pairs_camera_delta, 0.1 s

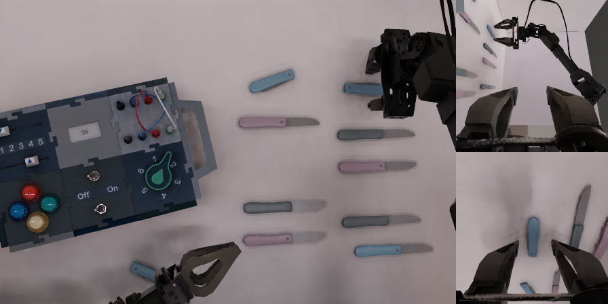R 274 -121 867, -13 13 98, 0 99 -13, 59. L 3 140 645, 84 -52 14, 10 -9 -99, 44. Camera 844, 11 -9 -99

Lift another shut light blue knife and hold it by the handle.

R: position x=-1 y=-13 z=-2 rotation rx=+2.6 ry=+0.8 rz=-0.3 grip=+1 | L: position x=+0 y=+0 z=+0 grip=-1
